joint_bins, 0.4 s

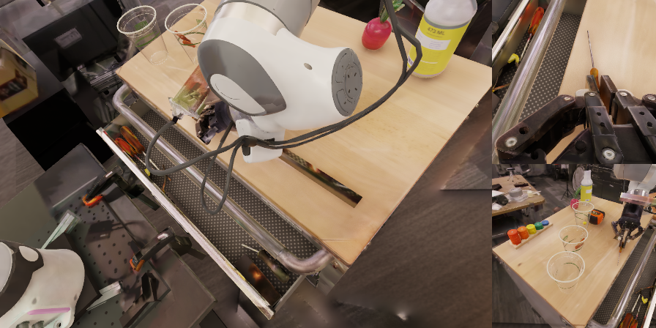R joints -144 -49 117 -120 69 75 8, 435 9 18, -23 79 -57, 96 29 0, 10. Camera 320 -372 451, 20 46 -86, 71 -68 -20

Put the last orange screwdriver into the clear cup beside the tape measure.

127 126 129 128 130 128 126 0
